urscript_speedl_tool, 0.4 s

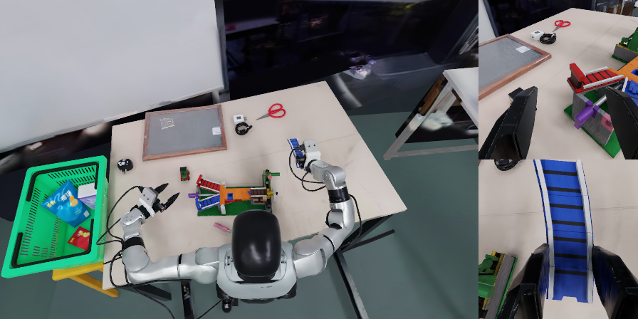R 217 935 562, -22 65 73, 97 8 22, 35. L -267 920 420, 65 18 74, 75 -1 -66, 53. Camera 1095, -2 86 51, 100 2 0

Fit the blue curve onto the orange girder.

speedl(in_tool([0.074, -0.230, -0.003, 0.74, 0.04, -0.68]), a=5) # right
rq_move(255) # right
speedl(in_tool([0.000, 0.000, 0.000, 0.00, 0.00, 0.00]), a=5) # left
rq_move(90) # left
